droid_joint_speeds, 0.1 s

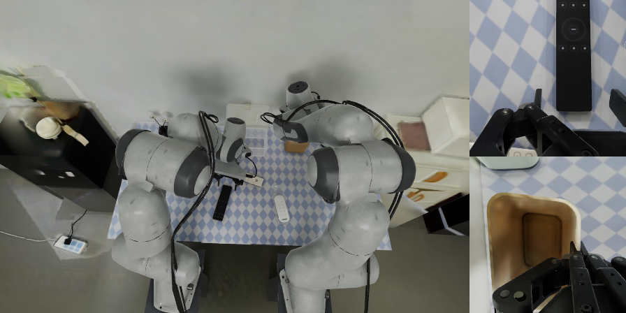R joints 5 16 -1 -122 -21 135 -70, 562 -257 134, -1 -26 -97, -100 3 0, 3. L joints -15 18 -9 -136 -4 129 -10, 349 74 42, -41 9 -91, 22 98 0, 75. Camera -93 23 1136, 48 2 -88, 5 -100 1

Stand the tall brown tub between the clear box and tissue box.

[0.00, -0.01, -0.01, -0.01, 0.00, 0.01, 0.00, 1.00, 0.00, 0.01, 0.00, 0.00, 0.00, 0.00, 0.00, 0.14]
